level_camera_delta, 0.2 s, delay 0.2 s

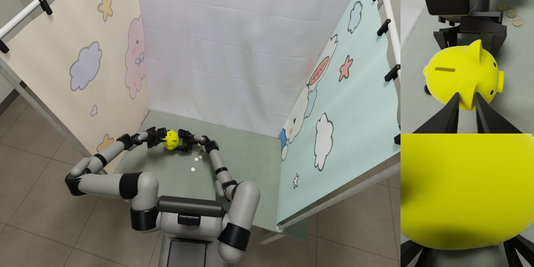R -129 1209 648, -89 45 4, 3 -3 100, 72. L -190 1113 620, 63 73 27, 14 24 -96, 17. Camera 1242, 1 86 51, 100 -1 0

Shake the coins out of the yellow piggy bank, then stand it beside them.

R497509496499500500490 L499510498501501501484
